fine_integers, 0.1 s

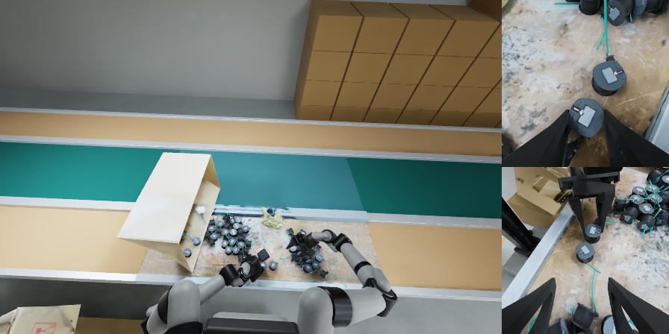R 381 -181 102, -31 72 -62, 92 40 0, 55. L 347 -52 25, 40 -58 -71, -83 -56 -1, 35. Camera -71 9 1165, 68 1 -74, 4 -100 2
38102,-18122,10210,-12748,-19366,-6116,5501,34731,-5228,2472,23166,-12345,9539,3539

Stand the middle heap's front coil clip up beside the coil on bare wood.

38221,-17881,10294,-12683,-19377,-6305,5562,34727,-5236,2470,23162,-12344,9546,0
